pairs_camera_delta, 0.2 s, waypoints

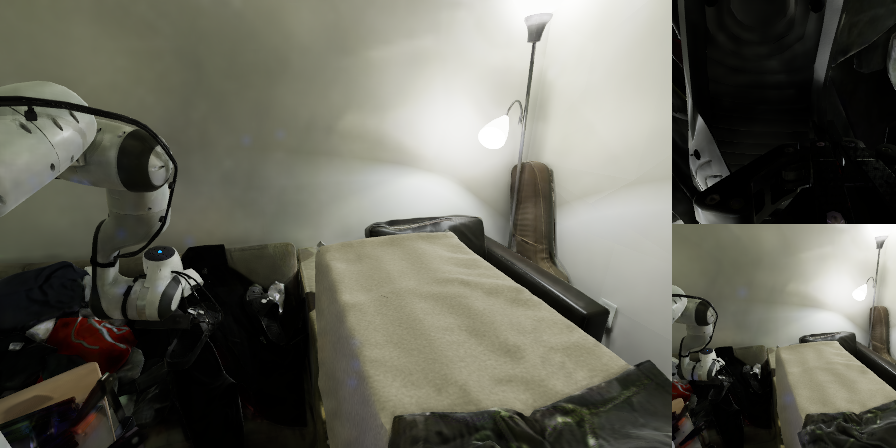R -501 326 1010, -18 75 64, -98 -9 -17, 4. Camera 455, -3 -94 -34

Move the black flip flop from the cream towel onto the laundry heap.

position x=+1 y=+3 z=-1 rotation rx=-0.1 ry=+0.0 rz=+0.0 grip=-4
